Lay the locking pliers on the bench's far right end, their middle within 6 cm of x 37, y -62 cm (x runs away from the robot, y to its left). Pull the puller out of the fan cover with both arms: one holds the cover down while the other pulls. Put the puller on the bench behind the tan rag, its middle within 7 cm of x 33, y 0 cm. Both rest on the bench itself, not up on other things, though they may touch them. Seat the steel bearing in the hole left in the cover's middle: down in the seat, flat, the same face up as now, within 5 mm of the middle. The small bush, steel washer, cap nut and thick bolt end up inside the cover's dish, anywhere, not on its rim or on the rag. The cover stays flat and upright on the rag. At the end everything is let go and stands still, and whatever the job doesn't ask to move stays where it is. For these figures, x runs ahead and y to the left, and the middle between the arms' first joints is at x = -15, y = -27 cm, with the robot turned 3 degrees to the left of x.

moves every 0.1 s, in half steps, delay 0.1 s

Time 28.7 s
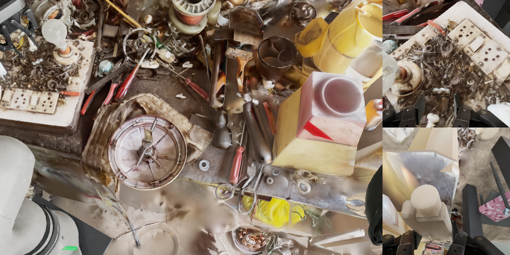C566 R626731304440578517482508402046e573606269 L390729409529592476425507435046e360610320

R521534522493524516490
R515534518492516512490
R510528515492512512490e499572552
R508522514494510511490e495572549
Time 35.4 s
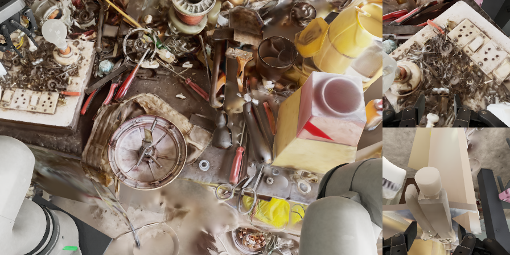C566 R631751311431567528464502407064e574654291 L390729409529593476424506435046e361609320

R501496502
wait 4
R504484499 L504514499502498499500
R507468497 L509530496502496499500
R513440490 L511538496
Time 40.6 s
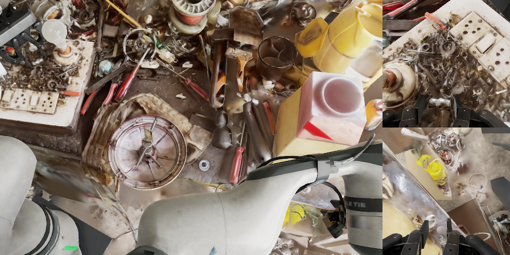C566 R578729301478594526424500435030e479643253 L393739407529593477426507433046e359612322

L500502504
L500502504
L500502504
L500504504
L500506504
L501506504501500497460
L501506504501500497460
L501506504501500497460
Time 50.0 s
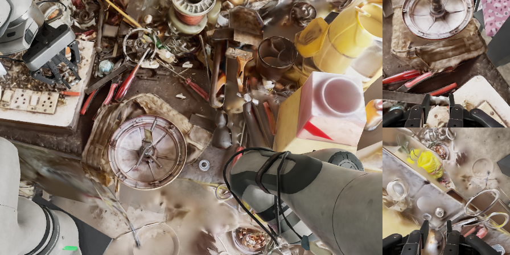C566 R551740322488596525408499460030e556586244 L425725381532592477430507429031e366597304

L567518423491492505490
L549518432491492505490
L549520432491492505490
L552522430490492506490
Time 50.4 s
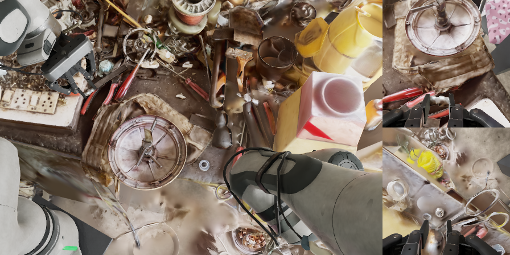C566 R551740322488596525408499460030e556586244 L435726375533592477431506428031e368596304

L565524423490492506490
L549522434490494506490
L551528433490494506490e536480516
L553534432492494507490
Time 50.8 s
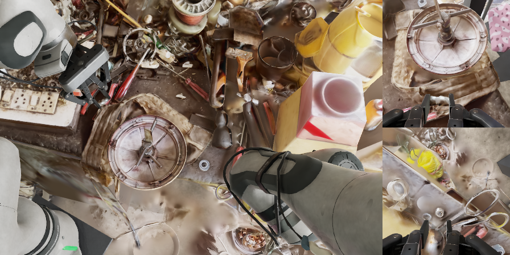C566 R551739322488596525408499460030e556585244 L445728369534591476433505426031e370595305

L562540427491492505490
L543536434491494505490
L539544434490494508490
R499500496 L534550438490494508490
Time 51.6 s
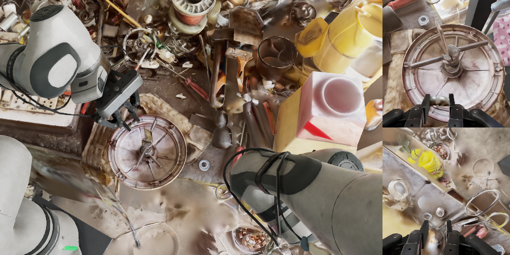C566 R551739322489596525409500460030e555585244 L463735356535590474435503424031e377594316

L492540469495496508490e533494524
L489542472495496508490e529498525
L487538473496496506490
L487528477496498506490
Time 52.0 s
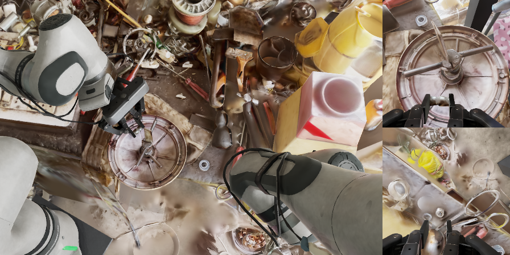C566 R551739322489596525409500460030e555585244 L465740354534590474436502423031e380595320

L487524477496498506490
L489524478496498506490
L489526478498498505490
L490522480498498505490
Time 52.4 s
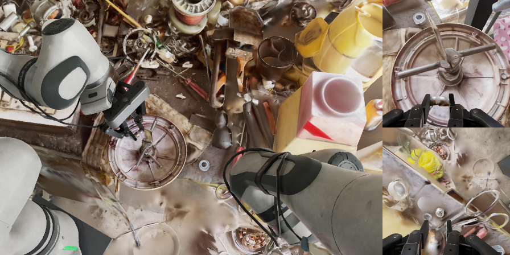C566 R551739322489596525409500459030e555585244 L465742353534590473436502423031e381596323

L488518481498498505490
L488516481498498505490
L486514482498498505514
L485512482498498505510
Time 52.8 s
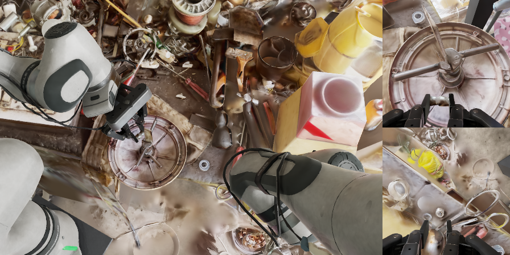C566 R551739322489596525409500459030e555585244 L466744353534590474436502423031e383596325

L485510482498498505510
L485510484498498505509
L485510484498498505500
L485510482498498505500
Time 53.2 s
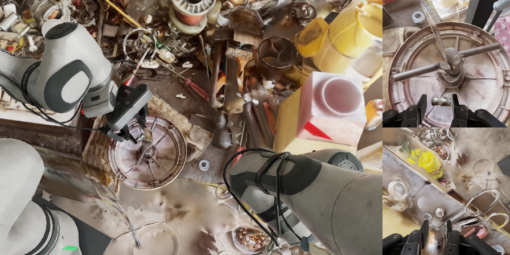C566 R551739322489596525409500459030e555585244 L466744352534590474436502423041e383596325

L486508486498498505500
L487506490
L490502495
L491502499
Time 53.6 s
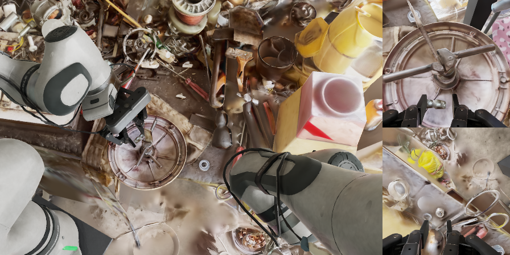C566 R551739322489596525409500459030e555585244 L465745350533590473437500423041e383596325

L494500502
hold
hold
L504498499
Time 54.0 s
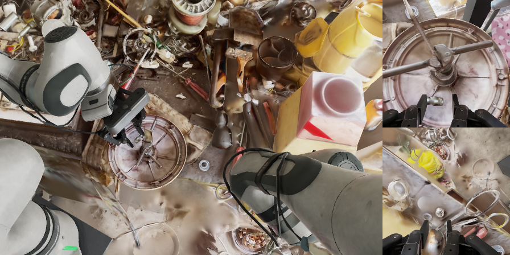C566 R551739322489596525409500459030e555585244 L463746350532591473437499423041e384595324

L504498499
L506498498
L504498499
L504498499
L504498499
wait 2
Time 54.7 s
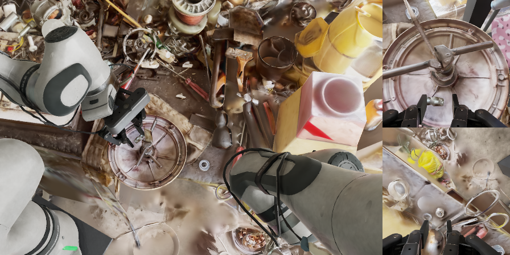C566 R551739322489596525409500460030e555585244 L464745350532591473437499423041e384595324

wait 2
R499520503503500501500 L490472506493492494500
R497538503508500503500 L480446510487482490500
R497538503508500503500 L478450509488484492500
R498548507506498504500 L477464496484478487500
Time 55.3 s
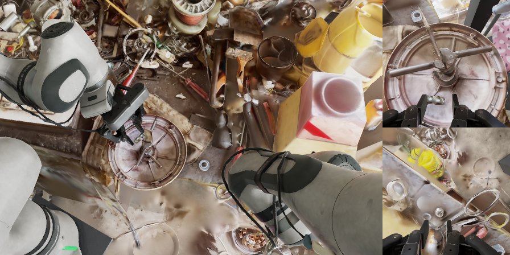C566 R551740322489596526408500460030e557586245 L463742352534590473441498420041e382595321

R498552511 L484480476478476483500
R496546519 L491490461474472478500
R493538520 L495494455474468476500
R497532520 L496498456473468474460
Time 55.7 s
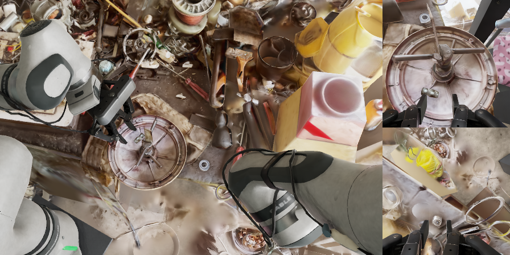C566 R550746321488596527408499460030e565590251 L459740350542586471452494413041e374596315

R501526519 L497500460475470475460e412556472
R504522516 L501498470481476477462
R505520513 L505496474484478481472
R505518513 L505496479485482482482
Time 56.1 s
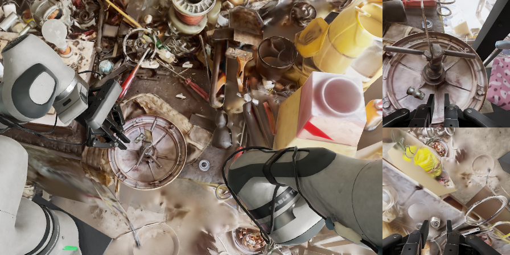C566 R550748323487595527408498460030e568593254 L458741344553579469464487407013e366601312

R504516511 L503498480485482484492
R504516511 L501498480486482486500
R504516511 L502496484489486487500
R504516511 L503496490494490490500
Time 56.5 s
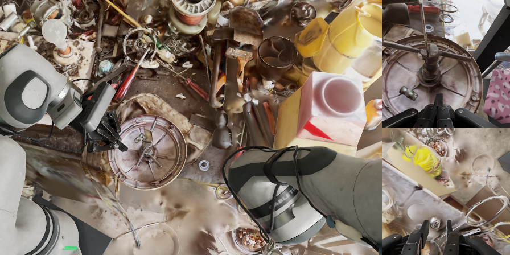C566 R549749323486595527408498461030e569594255 L457741341559574469471483406000e361604310

R504516511 L505494496496494491500
R504516511 L504496499497496493500
R504518511 L504496499498498494500
R504516511 L502496499
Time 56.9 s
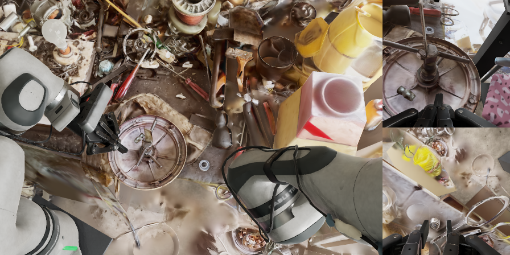C566 R549749323486595527408498461030e570594256 L457741341562572469473482405000e359605309

R504514511 L502496499
R506514510
R506512510
R506512510
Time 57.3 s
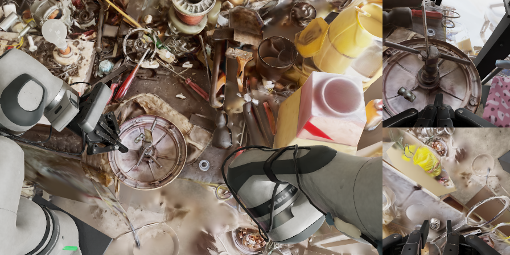C566 R549750323487595527408498461030e570595256 L458740341563571470475482405000e358606308

R503512507
R502510506
R501506502 L496502501
L496502501
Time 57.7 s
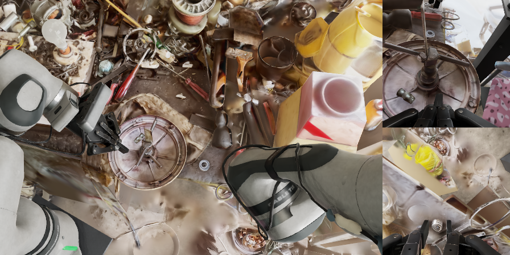C566 R550751324487595528409500459030e572597258 L458740340564570469475481405000e357607308

L496502501
R500496500 L496502501
R502496499 L497502503
R502496499 L497502503
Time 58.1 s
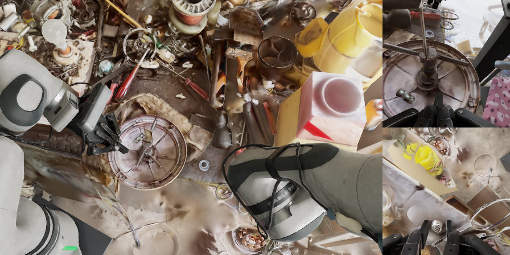C566 R550752324487595528409499459030e573597259 L458740340564570469474482405000e357607308

R502496499 L497502503
R502496499
R502496499
R502496499
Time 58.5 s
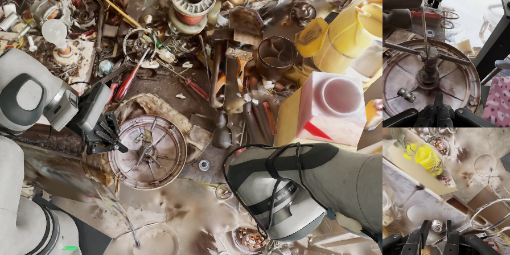C566 R550752324487595528409499459030e573597259 L458740341564571469474482405000e357607308

R502496499
R502496499500502500469
R502496499500502500469
R501496497500502500473
R499496498500502500483
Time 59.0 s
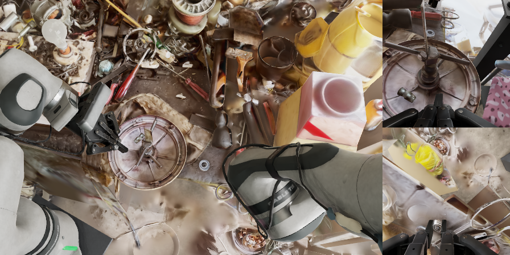C566 R550751325487595528409500459016e573597258 L458740341564571469474482405000e357607308

R499498496500502500485
R499498496500502500485
R499500496500502500485
R499500496
R499498496
R497500497
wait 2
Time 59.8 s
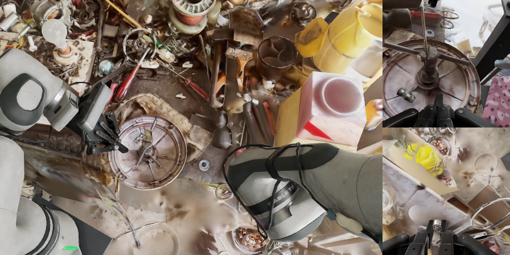C566 R550751324487595529408500460015e573597258 L458740341564571469473482405000e357607308

hold
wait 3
R501488497
R504478494
R483442485498490501490
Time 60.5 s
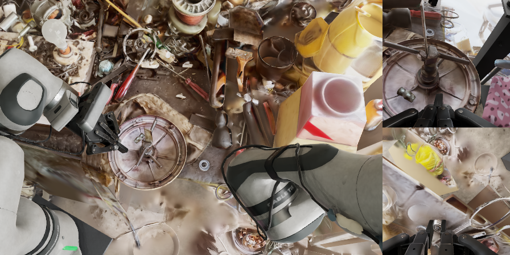C566 R550751324488595529408500460015e572596257 L458740341563571469473482405000e358607308

R465412477498482501490
R440410484498468501490
R431418493499458498490
R452448493499466496490
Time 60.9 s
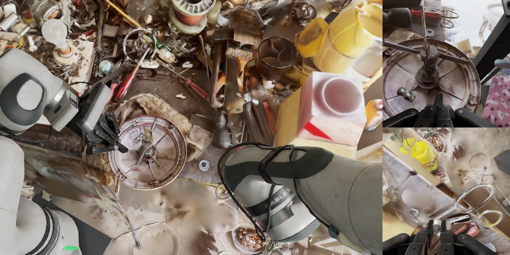C566 R543742324483594528412498453015e565589249 L458740341563571469473482405000e358607308

R447466501499462496490
R437476509497454499490
R420480520498448501490
R413476529496446501490
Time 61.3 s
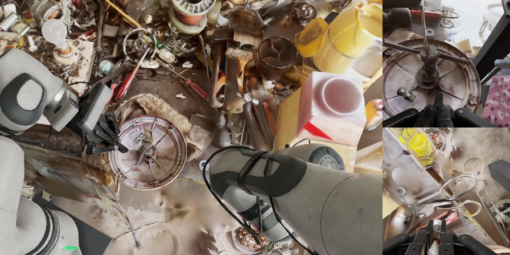C566 R534736324479595524422499437015e555585243 L458740341563571469473482405000e358607308

R411474537499446503490
R412474538497446503490
R413478542497448503490
R414482544497446503490
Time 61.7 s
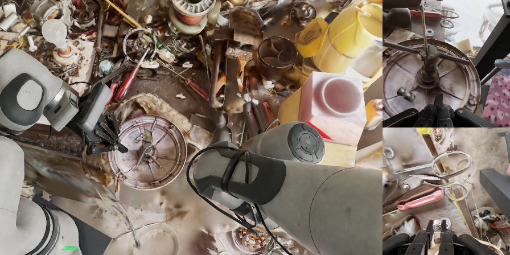C566 R521733328474595518442499419015e553585243 L458740341563571469473482405000e358607308

R413488551498448505490
R411494554496448506490
R413500557494448507490
R414506561494448507490
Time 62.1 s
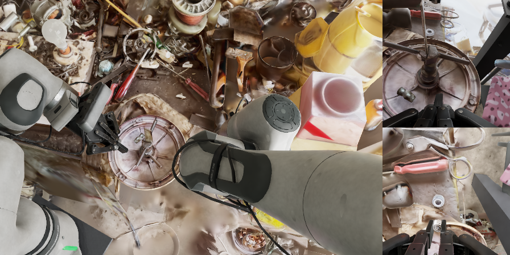C566 R508729333470595511465500406015e553586247 L458740341563571469474482405000e358607308

R414514561494448507490
R414524561494448507490
R437528548493458505490
R445548541493466505490
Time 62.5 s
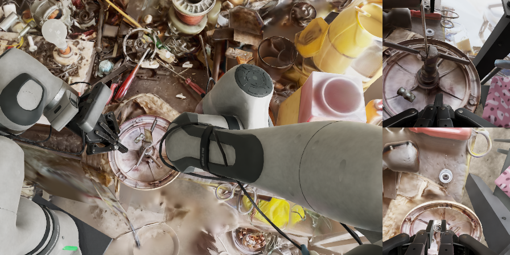C566 R495728340468595503487498401015e554591256 L458740341563571469474482405000e358607308

R455562533495472504490
R457570527496476501490
R462568523496478501490
R471564520496484501490
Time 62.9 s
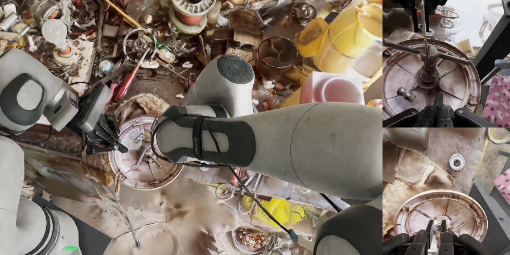C566 R487733343466594498498497400015e555597264 L458740341563571469474482405000e358607308

R483558517498488501490
R493554516499490498490
R498548516501492497490
R499538515501494497490
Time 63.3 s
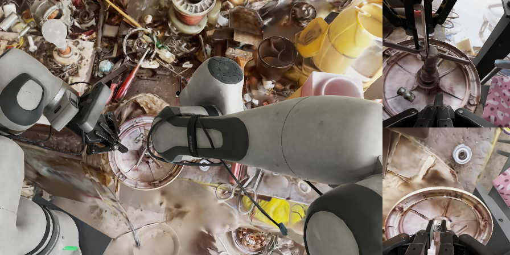C566 R483739343465594495502495400015e554602270 L458740341563571469474482405000e358607308

R499536515501494497490
R499536515501494497490
R499540513501494497490
R501536513
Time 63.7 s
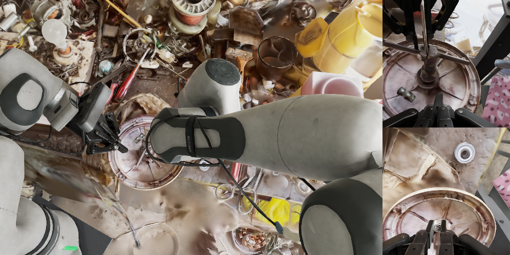C566 R482741343465594494503495400015e554603271 L458740341563571469474482405000e358607308

R502536512
R503534514
R505530513503496497515
R505528513503496497515
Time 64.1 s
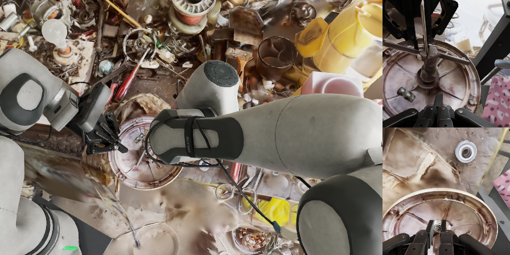C566 R482743343465594494503495400015e554605272 L458740341563571469474482405000e358607308

R505526513501496497515
R506524510501496497506
R506524510
R504522509
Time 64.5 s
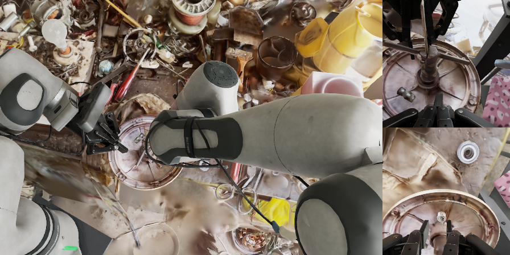C566 R482744344466594495503495400030e553605273 L458740341563571469474482405000e358607308

R501516508
R500508504
hold
hold
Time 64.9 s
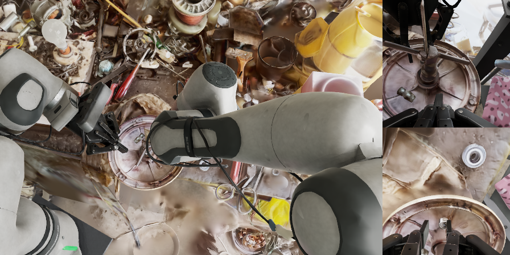C566 R482746345466594494504495400030e553607275 L458740341563571469474482405000e358607308

R502496499
R502496499
R501496497
R501496497
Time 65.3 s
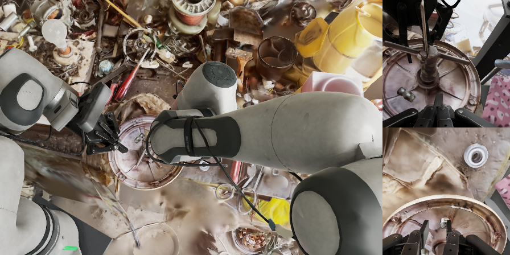C566 R482746345466594494504496400030e553607275 L458740341563571469474482405000e358607308

R501496497
R501496497
R501496497
R501496497
R501496497
R501496497
R501496497
R501496497
R501498497
R500498496
R500500496
R500500496
R514464497499502496500
R528426500497506493500
R539390500495510487500
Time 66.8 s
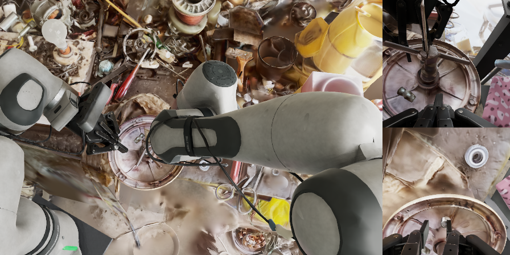C566 R483745346467594495505496400030e552606273 L458740341563571469474482405000e358607308

R544368498494514483500
R527362492493520477500
R507364484491524471500
R477378479490526468500
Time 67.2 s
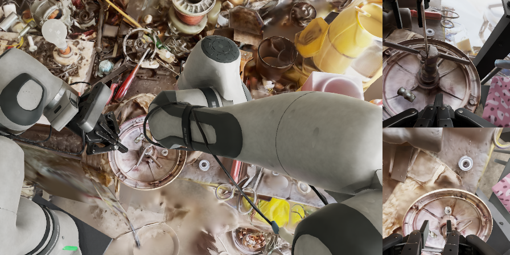C566 R488727347474597495499495400030e550596263 L458740341563571469474482405000e358607308

R459390482490528463500
R455424494492524469500
R461458504495518476500
R473486513496514484500
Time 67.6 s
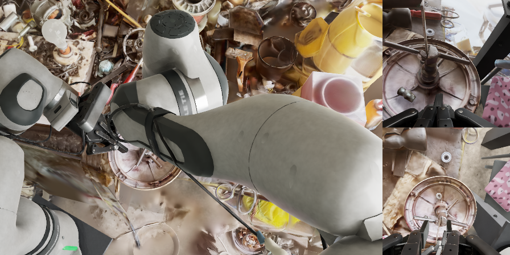C566 R481710343489599494487492401030e543590254 L458740341563571469474482405000e358607308

R483502517496512489500
R486506518495510491500
R484508519495508493500
R480508521493508494500
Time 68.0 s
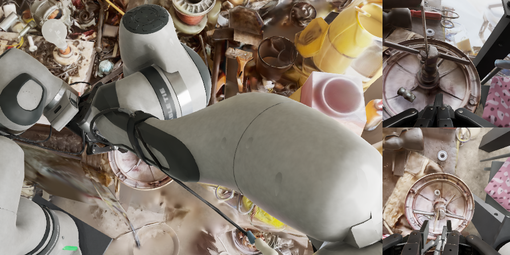C566 R477708342494600494483493402030e540590254 L458740341563571469474482405000e358607308

R479510519495508493500
R479510519495508493500
R484510519496506495500
R490512519497504497500
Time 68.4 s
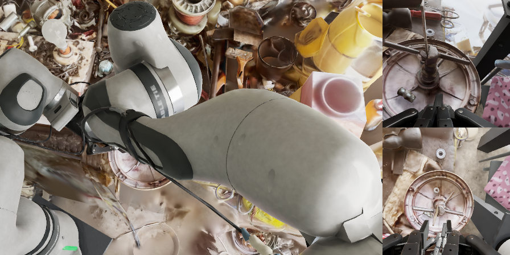C566 R475707342496600493481493402030e539591255 L458740341563571469474482405000e358607308

R495512519497504497500
R498514518497504497500
R498514518497504497500
R498514516497504497500
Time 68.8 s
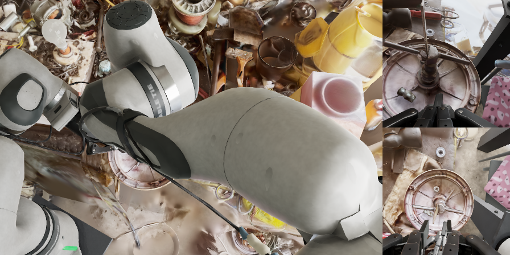C566 R474707343497600493480493402030e539592256 L458740341563571469474482405000e358607308

R497512514
R495508510
R498504507
hold
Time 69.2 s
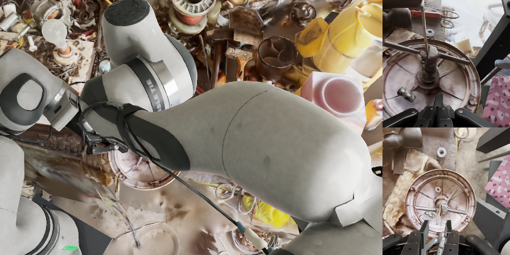C566 R474709345498600492479491403030e538594259 L458740341563571469474482405000e358607308

hold
R501496497
R500496496
R502498495
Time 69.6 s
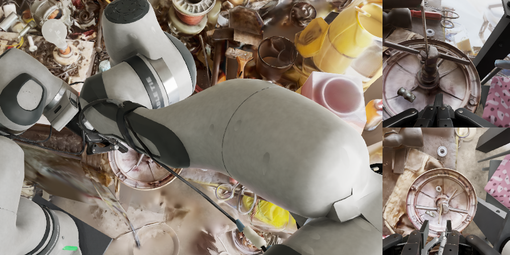C566 R473709345497600491479491403030e538594260 L458740341563571469474482405000e358607308

R503498497
R503498497
R503498497
R503498497
R503498497
R504520494502502499500 L508500493
R503538492504504499500 L515500488
R502552493504506500500 L520500486
R497544497504504500500 L516500487
R494542500 L510508492
